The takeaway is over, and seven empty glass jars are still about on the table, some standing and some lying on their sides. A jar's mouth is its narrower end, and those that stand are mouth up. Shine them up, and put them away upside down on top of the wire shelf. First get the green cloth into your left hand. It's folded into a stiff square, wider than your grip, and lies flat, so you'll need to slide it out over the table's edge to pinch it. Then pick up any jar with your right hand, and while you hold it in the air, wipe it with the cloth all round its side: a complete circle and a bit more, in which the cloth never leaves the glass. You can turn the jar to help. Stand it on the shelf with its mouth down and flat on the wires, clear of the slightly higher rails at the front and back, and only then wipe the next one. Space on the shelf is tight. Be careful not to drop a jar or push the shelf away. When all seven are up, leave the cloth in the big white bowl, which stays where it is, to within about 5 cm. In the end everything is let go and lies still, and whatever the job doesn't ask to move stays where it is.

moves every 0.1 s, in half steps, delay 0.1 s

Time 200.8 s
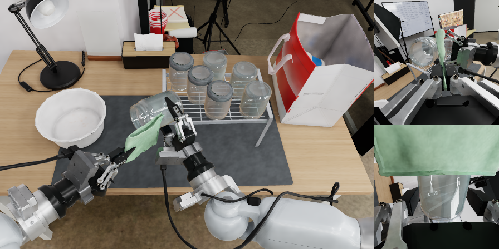C554 R491634365450475583529405489075e613633282 L479632336568517572572506431006e367606215

R499532496531500507490 L491496508448484445495
R502526493532498509490 L491498508447486443495
R503524492531498507490 L490500509447484443495
R506518489529496509490 L491504508449486446495
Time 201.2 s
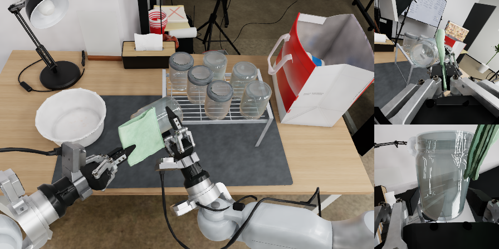C554 R491638364453454575535412468075e608643284 L478631336568516572568449447006e366608215

R506512489526492511490e482544495 L494504505452488449495
R505508490518494508490e486534494 L491504505467490465495
R506504492514496506490 L491504505470490473495
R504498486516492509490 L497504503467492465495
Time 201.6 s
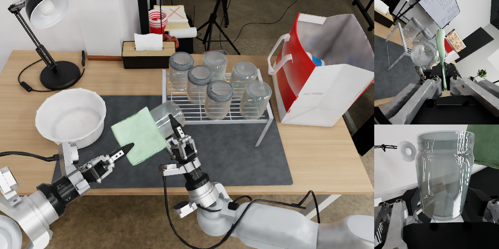C554 R492640362453440565541420456075e604650283 L478631336567516572549417472006e366609215

R502496485518492511490 L497504503468492467495
R499498490510496505490 L494508502483494483495
R498496494e498514494 L494508502
R498494494e500510494 L497506503
